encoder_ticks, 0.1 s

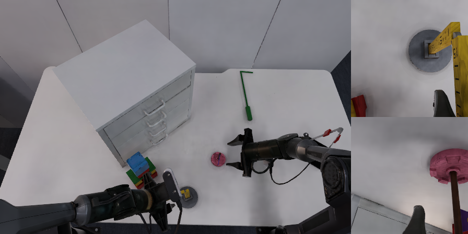R joints -3 100 -36 65 39 36, 275 -193 82, 19 58 -79, -98 15 -12, 69. L joints -68 80 -33 1 18 1, 110 32 145, 17 -45 -88, -93 -36 0, 33. Camera -11 6 892, 48 0 -88, -1 -100 -1
2011,3181,1644,2790,2486,2462,69,1273,2960,1676,2055,2254,2057,33

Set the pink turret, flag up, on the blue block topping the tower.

2019,3135,1638,2685,2497,2463,85,1278,2937,1785,2027,2021,2094,34
